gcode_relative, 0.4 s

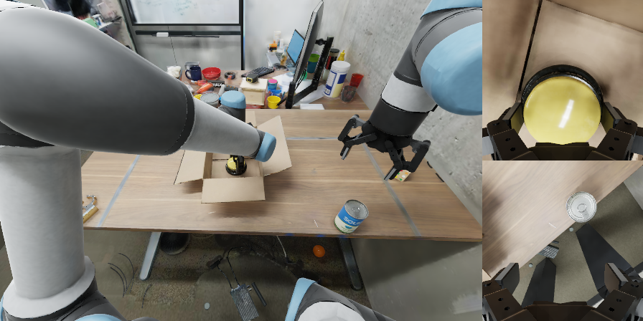R 326 -247 304, -4 2 -100, -67 -75 1, 85. L 574 59 36, 0 1 -100, -94 -34 0, 76. Camera 21 19 637, 69 2 -72, 2 -100 -1

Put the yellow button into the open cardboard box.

T2 G91 G1 X0.5 Y-0.4 Z1.1 A0.1 B-0.1 C0.0 S85.0
